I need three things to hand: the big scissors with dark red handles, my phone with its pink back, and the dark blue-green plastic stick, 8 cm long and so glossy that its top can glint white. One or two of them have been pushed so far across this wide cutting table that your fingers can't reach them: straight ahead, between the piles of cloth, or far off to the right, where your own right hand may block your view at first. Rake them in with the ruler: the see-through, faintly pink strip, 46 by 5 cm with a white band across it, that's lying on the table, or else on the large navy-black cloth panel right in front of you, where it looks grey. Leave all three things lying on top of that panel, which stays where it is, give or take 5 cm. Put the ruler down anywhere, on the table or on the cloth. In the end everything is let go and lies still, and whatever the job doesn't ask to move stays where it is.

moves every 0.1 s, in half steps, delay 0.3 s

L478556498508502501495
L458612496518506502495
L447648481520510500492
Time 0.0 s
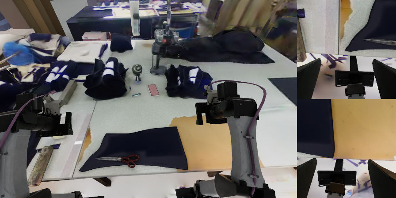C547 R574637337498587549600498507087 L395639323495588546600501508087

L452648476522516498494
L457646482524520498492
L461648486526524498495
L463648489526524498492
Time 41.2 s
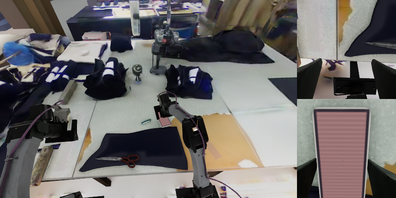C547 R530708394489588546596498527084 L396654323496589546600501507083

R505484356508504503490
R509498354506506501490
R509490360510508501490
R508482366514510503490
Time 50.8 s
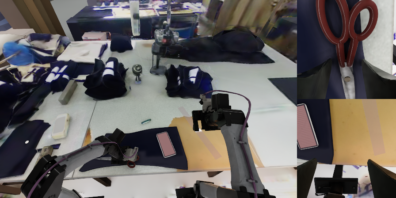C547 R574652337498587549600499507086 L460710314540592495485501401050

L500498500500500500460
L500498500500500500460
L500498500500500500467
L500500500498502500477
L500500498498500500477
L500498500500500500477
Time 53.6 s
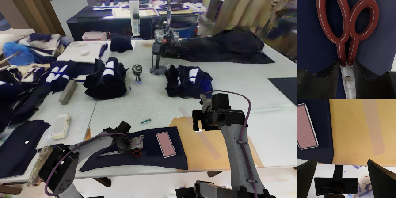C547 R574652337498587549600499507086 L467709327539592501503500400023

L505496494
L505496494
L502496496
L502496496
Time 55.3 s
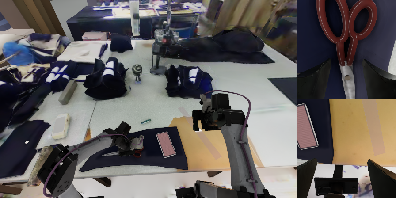C547 R574652337498587549600499507086 L468709326541591501502500400054

L500504504
L498486504
L498470502
L498428504
L505384512
L537392576514488481500
L563426630519476466500
L570466653512468461500
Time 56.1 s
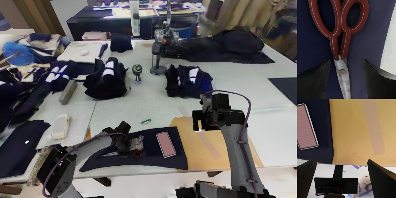C547 R574652337498587549600499507086 L466704323538593497502495400054

L563496652499462462500
L565502650496462459500
L569492651498462456500
L569488651496462455500
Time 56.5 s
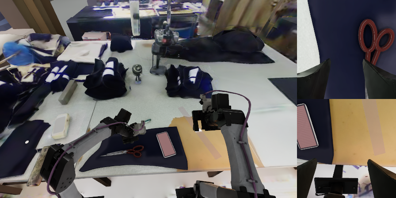C547 R574652337498587549600499507086 L477691344553584513512508401054

L567490651494462455500
L553518627493466461500
L537546600491472469500
L513548555487482483500
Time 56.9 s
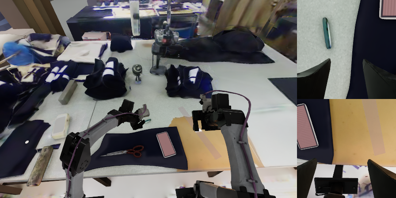C547 R574652337498587549600499507086 L490688370567568529531509405054

L499536530487488491500
L492512519492492495500
L492500521498494496500
L490502521
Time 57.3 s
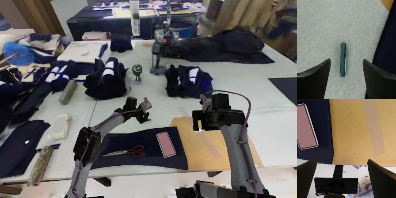C547 R574652337498587549600499507086 L497693383572559536543503410054

L490504521
L490508517
L493512509
L498510502
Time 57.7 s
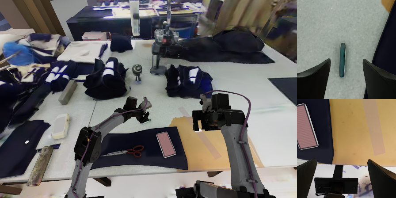C547 R574652337498587549600499507086 L497693384573558537545501411054

hold
hold
hold
L500526502
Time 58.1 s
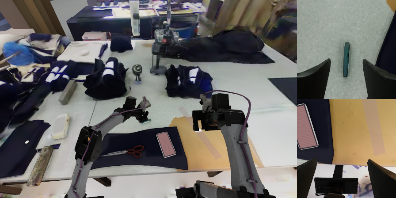C547 R574652337498587549600499507086 L496694385572558538546500411054

L498554502
L492588495
L484618482489500505500
L482612480487500507500
L484590480487500507500
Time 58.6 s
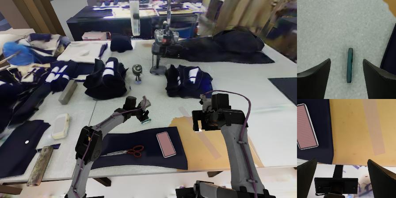C547 R574652337498587549600499507086 L497694388574554541546504411054

L487560483491500505500
L489546485494500503500
L489540483494500503500
L489538483491500505500
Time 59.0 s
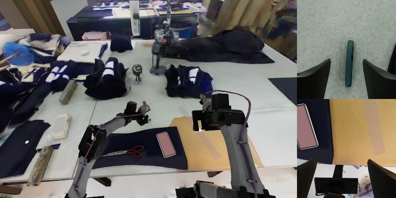C547 R574652337498587549600499507086 L496707388573556539546502411054

L487536483491500505500
L489532483491500505500
L489530483493500505500
L489530483493500505500
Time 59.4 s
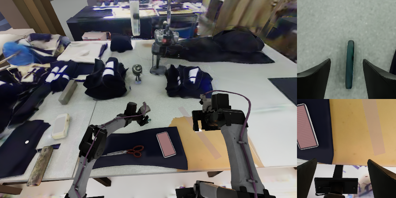C547 R574652337498587549600499507086 L497708388574555540546502411054

L489528485494500503500
L493516491
L494508497
L496506498
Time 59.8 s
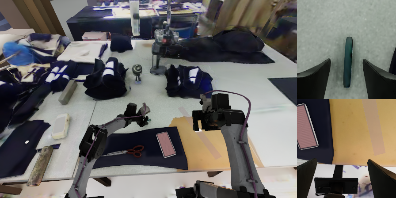C547 R574652337498587549600499507086 L496711386573557538546501411054

L496506498
L496506498
L498506498
L498506498
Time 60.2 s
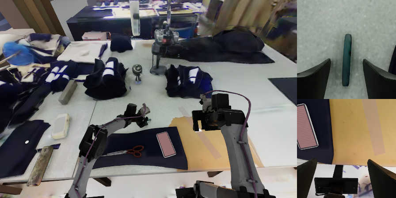C547 R574652337498587549600499507086 L496712386573557538546500411054

L496506498
L496504498
L498504498500500502460
L498504498500500502460
L496504500500498504463
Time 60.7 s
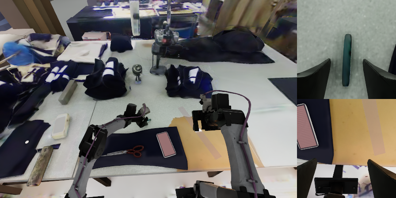C547 R574652337498587549600499507086 L496712386573557538546500411054

L496504500500498504484
L496504500500498504488
L496504502500498504488
L498504502500498504488
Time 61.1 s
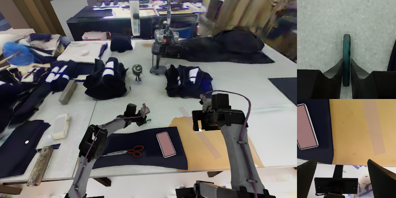C547 R574652337498587549600499507086 L496712386574556537545499411012

L498474502
L498444502
L498398502
L505354507506500497490
L514342481515506491490
L522332458524514484490
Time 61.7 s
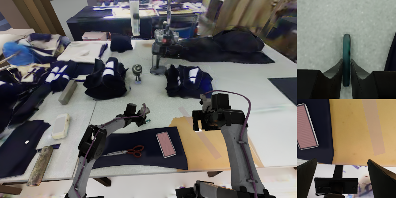C547 R574652337498587549600499507086 L494711384572561535546497411012

L522356408524522482490
L526396368520530482490
L537446363514534483490
L539476375511534485490
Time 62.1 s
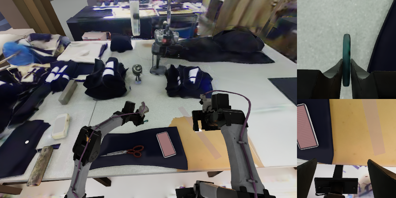C547 R574652337498587549600499507086 L490704379568566533547495412012

L535498429511524485490
L533508469512518483490
L533500495512512483490
L532504497507512485490
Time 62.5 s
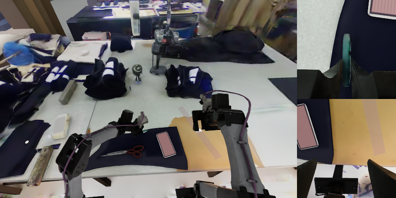C547 R574652337498587549600499507086 L490703356572565527537498407012

L531510495503512488490
L529508495503512488490
L527500492501510490490
L525498490501510492490
